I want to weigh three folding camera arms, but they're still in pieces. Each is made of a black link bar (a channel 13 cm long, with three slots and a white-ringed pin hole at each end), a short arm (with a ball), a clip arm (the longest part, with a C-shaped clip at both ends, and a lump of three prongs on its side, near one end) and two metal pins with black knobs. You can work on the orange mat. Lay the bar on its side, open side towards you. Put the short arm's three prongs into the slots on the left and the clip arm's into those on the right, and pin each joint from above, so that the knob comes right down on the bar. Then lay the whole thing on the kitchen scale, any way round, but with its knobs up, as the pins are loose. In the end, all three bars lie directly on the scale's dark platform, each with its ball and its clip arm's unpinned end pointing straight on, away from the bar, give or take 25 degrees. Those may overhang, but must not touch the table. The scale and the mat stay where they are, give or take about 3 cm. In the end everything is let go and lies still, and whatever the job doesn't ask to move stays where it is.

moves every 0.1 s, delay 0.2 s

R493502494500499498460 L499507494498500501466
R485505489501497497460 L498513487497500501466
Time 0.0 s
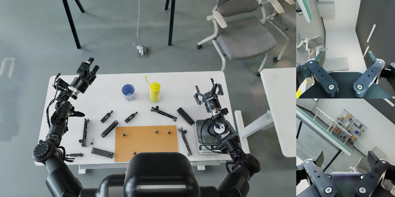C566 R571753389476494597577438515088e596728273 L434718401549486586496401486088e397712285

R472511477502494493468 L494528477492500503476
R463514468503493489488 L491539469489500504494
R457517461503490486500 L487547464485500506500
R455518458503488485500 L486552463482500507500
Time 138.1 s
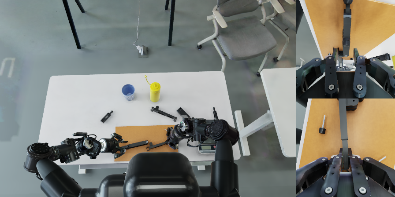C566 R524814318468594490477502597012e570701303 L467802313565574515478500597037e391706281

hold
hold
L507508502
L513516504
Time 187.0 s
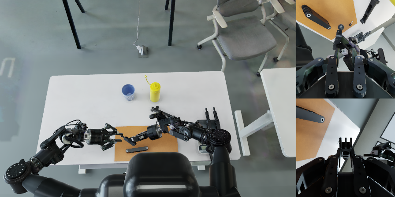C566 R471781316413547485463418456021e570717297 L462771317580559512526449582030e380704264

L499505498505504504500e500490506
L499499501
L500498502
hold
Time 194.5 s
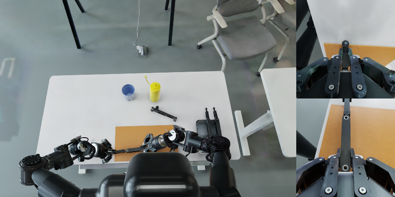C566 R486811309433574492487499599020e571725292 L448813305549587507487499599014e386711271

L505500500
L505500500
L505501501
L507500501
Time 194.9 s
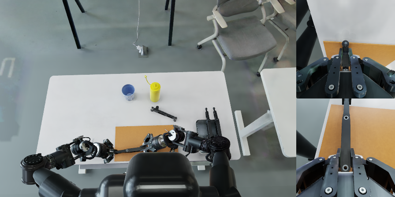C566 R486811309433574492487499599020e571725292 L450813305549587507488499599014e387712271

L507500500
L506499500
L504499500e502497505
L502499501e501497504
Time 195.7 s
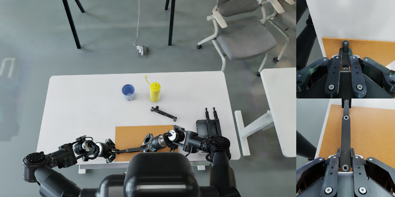C566 R486811309433574492487499599020e571725292 L453813305549587507487499599014e388712273

L500500500500500500514
L500500499500500500514
L500500499500500500511
hold
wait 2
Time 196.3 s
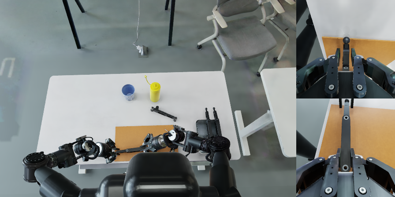C566 R486811309433574492487499599020e571725292 L453813305550587507488499599027e388712273

hold
L495493500
L491485499
L476476500
L464471500
L448477501502501502500
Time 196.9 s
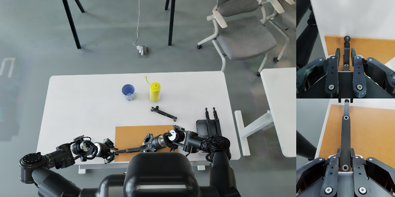C566 R486811309433574492487499599020e571725292 L450809304550587507488499599027e385709271

L440484501504504503500
L443491501513516513500
L452495500521527521500
L466493500523532522500
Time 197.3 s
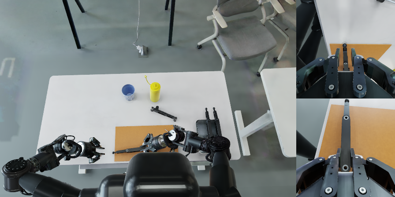C566 R486811309433574492487499599020e571725292 L430801304546589508496493600027e379698264

L468495499523533523500e496480488
L471495499523533522500
L472496499523533522500
L473499499523532522500
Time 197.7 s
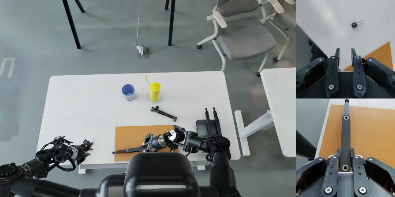C566 R486811309433574492487499599020e571725292 L414800304521595525549468581027e377690259

L476503497522532523500
L498510500522532523500
L520515503521532522500
L528519504517528517500
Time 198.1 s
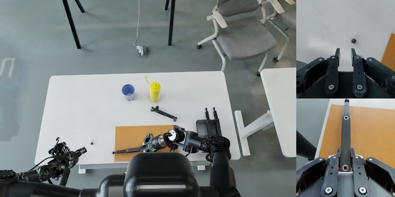C566 R486811309433574492487499599020e571725292 L403799307507585552590472534027e376689256

L521521507514523514500
L510519506510516510500
L502515505506511507500e503521492
L498509502503505504500e500511489
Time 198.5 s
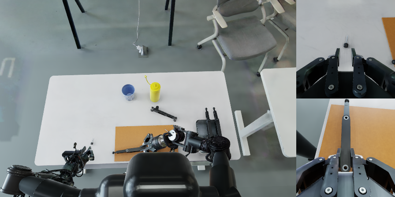C566 R486811309433574492487499599020e571725292 L410804310509572568600492494027e379702261

L497505497
L500502497
hold
hold
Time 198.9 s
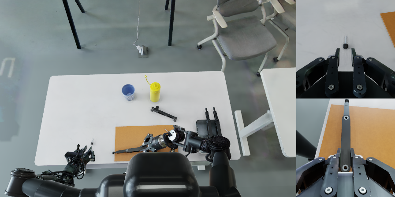C566 R486811309433574492487499599020e571725292 L411808311512569572599499485027e380707259

L501509506
L502516512499499500500
L505517516
L506514516e506517496
L504510513e503514492
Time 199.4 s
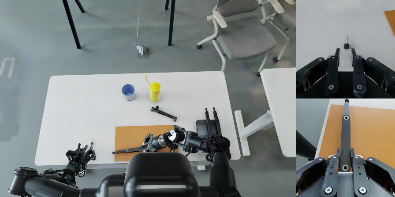C566 R486811309433574492487499599020e571725292 L411812314511570571599499486027e381710260

L501509505
L500506502500500500473
L501502501500500500473
L501500500500500500484
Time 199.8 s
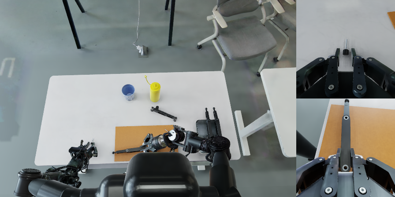C566 R486811309433574492487499599020e571725292 L412816319511569571599499486022e383715259

L501500500500500500488
L500500500500500500488
L500500500500500500488
hold
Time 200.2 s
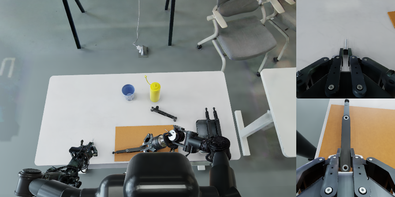C566 R486811309433574492487499599020e571725292 L412816319511569571599499486013e383715260

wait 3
L500491500
L500482500
L506471500495491493490
L513465497489483485490
L524464497485478478490
L528468496482473475490
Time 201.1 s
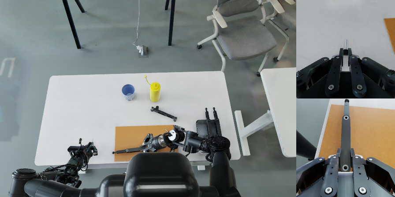C566 R486811309433574492487499599020e571725292 L414809317510573568599491496013e380709259

L533472497482472473490
L533476496481471473490
L533481496481470473490
L534483496481471472490
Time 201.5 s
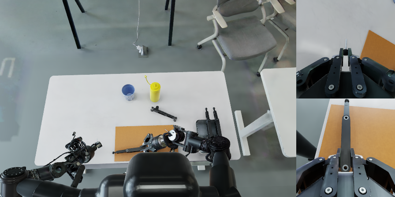C566 R486811309433574492487499599020e571725292 L426797314516585550582461542013e378700258

L535486495481471472490
L534488495481470473490
L535493493480470473490
L536496493479470472490
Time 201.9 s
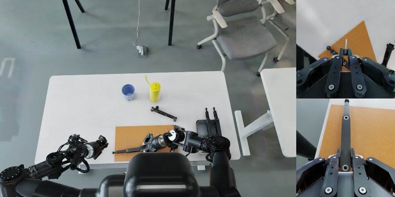C566 R486811309433574492487499599020e571725292 L441791312534588534534455582013e378700259

L537502492480470473490
L539507491481471474490
L534516490483477478490
L527522492486481482490
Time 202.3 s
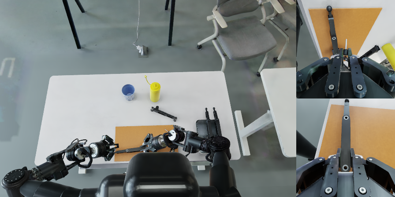C566 R486811309433574492487499599020e571725292 L457789309554579530478479595013e379707257

L515522496492488490490
L507519497496495495490
L502510499
L501504498
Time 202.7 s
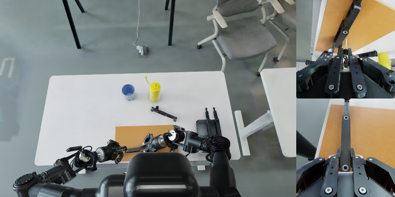C566 R486811309433574492487499599020e571725292 L465796307563571531455501589013e382717254

hold
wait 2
L500502499
L499503499
L499504499
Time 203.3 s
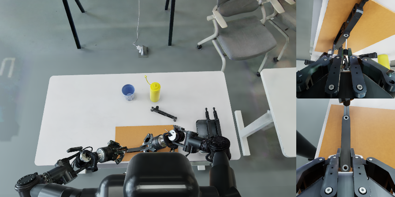C566 R486811309433574492487499599020e571725292 L466798307564570531454503589013e383719254

L500503499
L500503499
L500503500
L500502500
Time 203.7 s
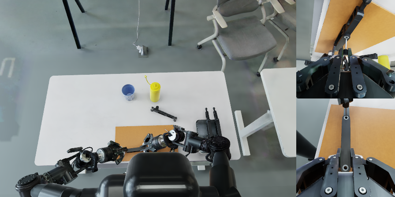C566 R486811309433574492487499599020e571725292 L466799307564570531454503589013e384720254

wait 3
L499500501
hold
L499501501
hold
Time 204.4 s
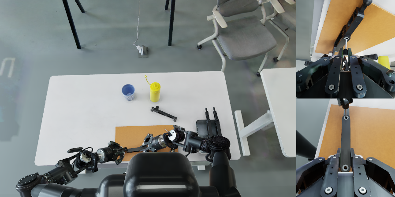C566 R486811309433574492487499599020e571725292 L466800306564570531454503589013e384720254

L499502501
L500502501
L500503500
L500503500
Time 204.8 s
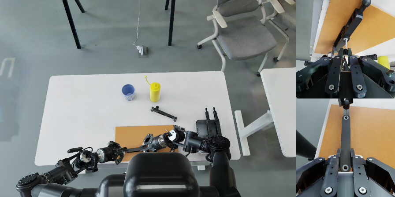C566 R486811309433574492487499599020e571725292 L465801307564570531454503589013e384720254

L500503500
L500503500
L500503500
L500503500
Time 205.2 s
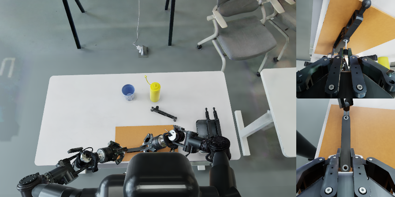C566 R486811309433574492487499599020e571725292 L465802307564570531454503589013e384721254

L500504500
L500504500
L500504500
L500505499
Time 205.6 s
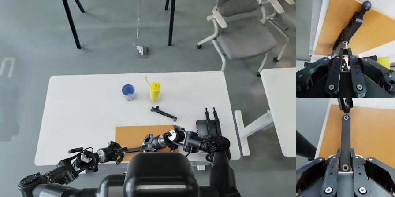C566 R486811309433574492487499599020e571725292 L465803307564570531454503589013e385722254

L500505499
L500505500
L500505500
L500505500
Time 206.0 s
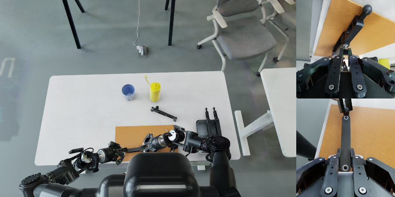C566 R486811309433574492487499599020e571725292 L465805307564570531454503589013e386723254

L500505499
L500504499
L500503500
hold
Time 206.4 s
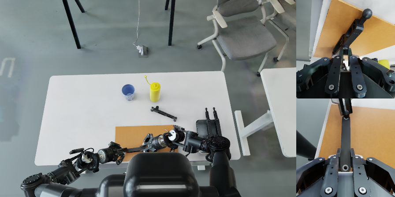C566 R486811309433574492487499599020e571725292 L465807307564570531454503589013e386724254

hold
hold
hold
R500500500500500500514 L500500500500501500514
R500500500500500500514 L500500500500501500510
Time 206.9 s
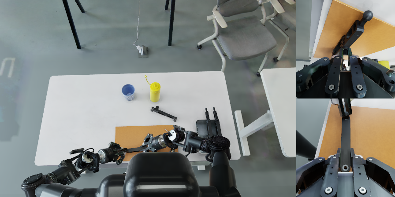C566 R486811309433574492487499599020e571725292 L465807307564570531454503589013e386724254

R500500500500500500510 L500500500500500500507
L500499500
hold
hold
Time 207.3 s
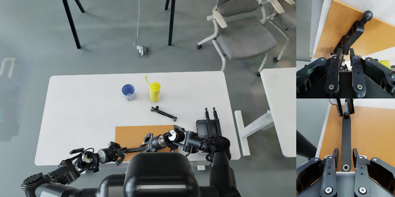C566 R486811308433574491487500599032e572725292 L465807307564570531455503589022e386724254

hold
R505493501 L496491499
R511487502 L493481497
R519476511500504500500 L497486500501513503500
R524468517500507500500 L503495502501527505500
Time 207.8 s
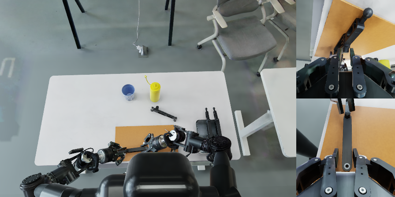C566 R488810308434574491487500599032e574724292 L465804306564570530455503589022e386723255

R525470534501513500500 L504499508502524505516
R523475547501519500500 L506500508502517503516
R525484553501523500500 L505500503501509501511
R526491552501525500500e511495496 L503499503e501493511
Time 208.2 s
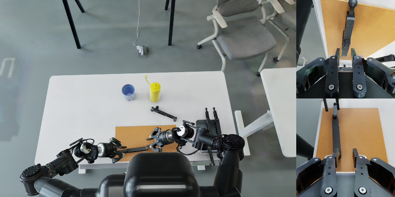C566 R496799318433574501501500600032e583718292 L465803306566574511482501598031e386719263

R531500548500526500500 Le499492509
R534505545500525500500 L498499502
R536511543499524500500 L499499502
R535515541499523500500
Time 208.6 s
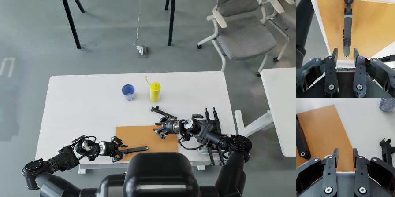C566 R507796339438574525537499593032e588717290 L467803306566574508487500599037e387718267

R527518536500518500500
R518518530500514500500 Le500494507
R509514522500509501500 Le500493508
R504510516500506501500 L499499503
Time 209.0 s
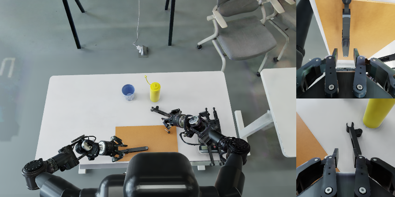C566 R521802356448575542562499578032e586721288 L466803306567574508487500599037e387718267

R501505508
R498501502
R498499500
hold
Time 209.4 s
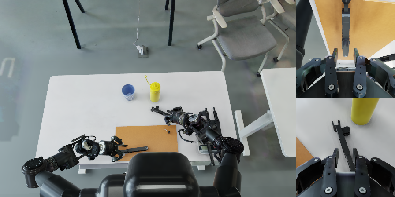C566 R523806361452575546568499573032e582723289 L466803307566574509487500599037e387716269

hold
hold
hold
hold
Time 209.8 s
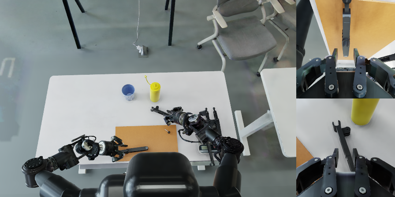C566 R523806361451574546568499573032e581723289 L466803307566574509487500599037e387716269

R494508505 L506508501
R489515510 L513515502
R487517510 L518517500
R488515510 L517516499
R491512508 L513512499
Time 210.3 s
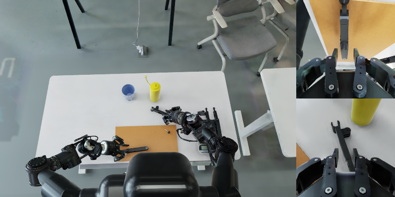C566 R520810363451574546568500573032e575725290 L469806308566574509487499599037e390719270

R493508506 L510508499
R496503503500499499467 L505504499500500499471
R498500501500499499467 L502502498500500499471e501498504
R500499501500500500480 L501501498500500500481e501497504
